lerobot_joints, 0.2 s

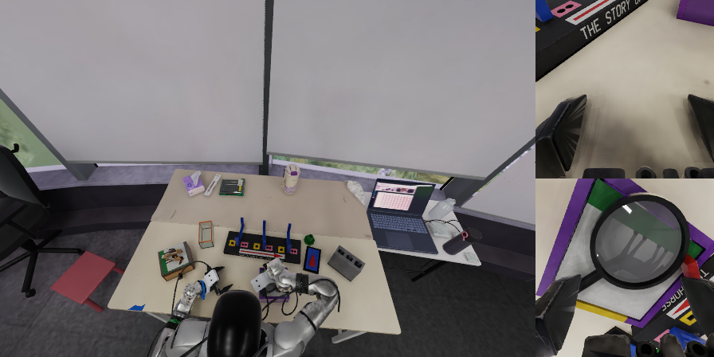R joints -82 -61 76 -40 -2 49 79, 227 -90 88, 6 2 -100, 81 58 6, 80. L joints 7 33 -2 -15 -9 10 -45, 245 118 16, 58 -70 -43, -79 -61 -8, 81. Camera -56 -62 1019, 67 3 -74, 8 -100 3
{"right_j1.pos": -81.9, "right_j2.pos": -60.6, "right_j3.pos": 75.8, "right_j4.pos": -40.1, "right_j5.pos": -2.3, "right_j6.pos": 49.5, "right_j7.pos": 78.9, "right_grip.pos": 99, "left_j1.pos": 7.2, "left_j2.pos": 32.7, "left_j3.pos": -2.1, "left_j4.pos": -14.8, "left_j5.pos": -9.2, "left_j6.pos": 9.7, "left_j7.pos": -44.8, "left_grip.pos": 100}

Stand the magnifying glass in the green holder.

{"right_j1.pos": -82.3, "right_j2.pos": -61.7, "right_j3.pos": 75.1, "right_j4.pos": -39.6, "right_j5.pos": -1.5, "right_j6.pos": 44.8, "right_j7.pos": 79.5, "right_grip.pos": 100, "left_j1.pos": 7.2, "left_j2.pos": 32.7, "left_j3.pos": -2.1, "left_j4.pos": -14.8, "left_j5.pos": -9.2, "left_j6.pos": 9.7, "left_j7.pos": -44.8, "left_grip.pos": 100}
